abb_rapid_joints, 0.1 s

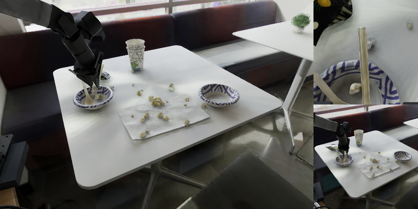R joints 33 95 65 -34 -11 -27, 293 206 84, 26 39 -88, 88 -47 5, 18. Camera 318 -465 443, 24 78 -58, 95 -31 -2
MoveAbsJ [33.2,95.2,65.4,-34.2,-10.7,-26.8], vmax, fine, tool0;
g_MoveTo 18.4;

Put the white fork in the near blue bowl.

MoveAbsJ [32.3,101.0,66.5,-32.0,-9.9,-23.6], vmax, fine, tool0;
g_MoveTo 12.3;
